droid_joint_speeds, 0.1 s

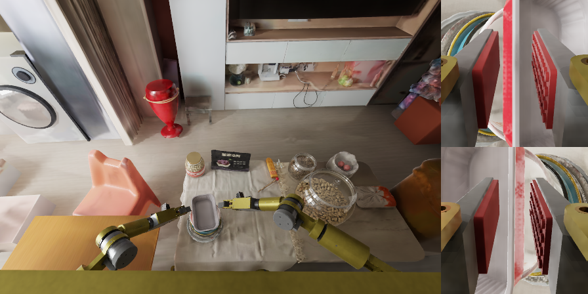R joints -88 89 -141 87 18 -44 -138, 434 -14 193, 29 65 -70, 15 -75 -64, 18. L joints -67 -88 127 -109 5 44 -54, 409 153 195, 53 -48 -70, 16 -75 64, 19. Torso joints 161. Base. Camera 60 1 1022, 66 0 -75, 0 -100 0

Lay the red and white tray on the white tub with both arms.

[0.04, -0.35, 0.08, 0.47, 0.26, -0.23, 0.00, 0.69, -0.16, 0.32, -0.09, -0.33, -0.35, 0.29, -0.02, 0.69, 0.000, 0.000, 0.000, 0.00]
